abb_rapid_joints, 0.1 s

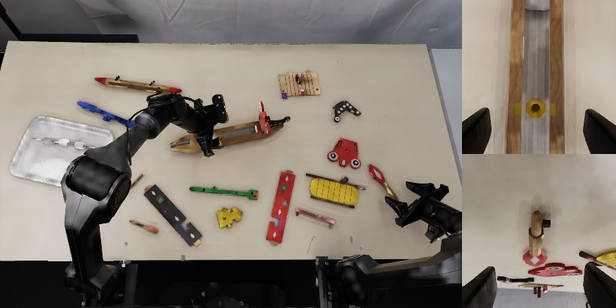R joints -71 111 -46 53 59 36, 217 -477 46, 60 38 -70, -55 84 -2, 68. L joints -24 122 -84 -35 45 76, 389 24 58, 9 -47 -88, -98 -22 1, 69. Camera 7 2 933, 34 -2 -94, 0 -100 2
T_ROB_R: MoveAbsJ [-71.3,111.2,-45.8,52.7,58.5,36.3], vmax, fine, tool0;
T_ROB_R: g_MoveTo 68.0;
T_ROB_L: MoveAbsJ [-24.4,121.9,-83.8,-34.8,44.6,75.6], vmax, fine, tool0;
T_ROB_L: g_MoveTo 68.7;

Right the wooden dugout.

T_ROB_R: g_MoveTo 69.3;
T_ROB_L: MoveAbsJ [-24.2,121.8,-83.6,-35.9,44.2,76.3], vmax, fine, tool0;
T_ROB_L: g_MoveTo 69.5;
